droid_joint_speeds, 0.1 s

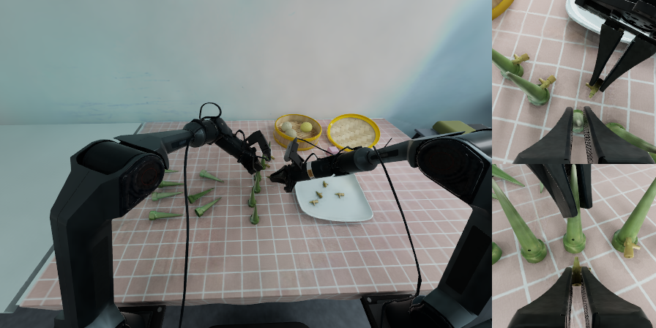R joints 10 117 -60 -88 -42 47, 396 -69 33, 31 74 -60, 92 -39 -1, 7. L joints -24 123 -95 -44 49 81, 419 -11 74, 10 -60 -80, -99 -17 1, 9. Camera 10 49 515, 69 -3 -72, -4 -100 0

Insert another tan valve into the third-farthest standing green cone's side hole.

[0.00, 0.00, 0.02, 0.04, 0.01, -0.06, 1.00, 0.00, 0.00, 0.00, 0.00, 0.00, 0.00, 1.00]
